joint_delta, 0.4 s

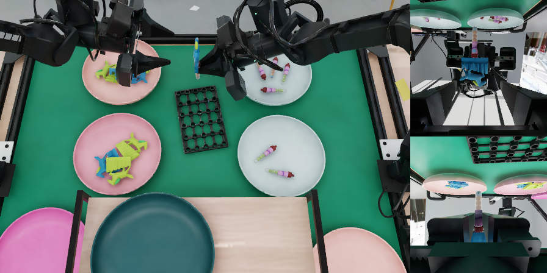R joints -37 111 62 17 -38 -21, 216 -9 115, -8 91 -41, -100 -9 0, 10. L joints 47 101 49 37 49 11, 228 61 169, -8 -98 -18, 100 -8 -2, 67. Camera -220 -14 749, 39 -1 -92, -1 -100 0

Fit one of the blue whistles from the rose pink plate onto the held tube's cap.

R525508488516490491490 L500500500500500500501
